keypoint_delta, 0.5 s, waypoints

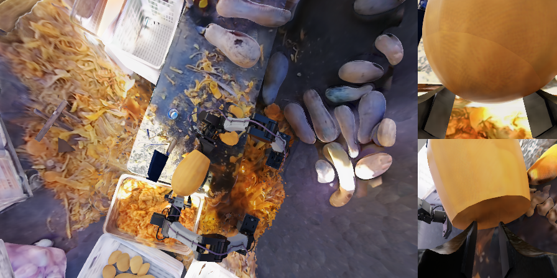R -25 1244 81, -51 20 -84, -35 84 42, 29. L -147 1257 -126, 23 35 91, 97 2 -26, 87. Camera 1307, 0 99 13, 100 0 0

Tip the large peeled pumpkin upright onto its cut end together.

R486497472512495494502499498 L496476499502479508502475507
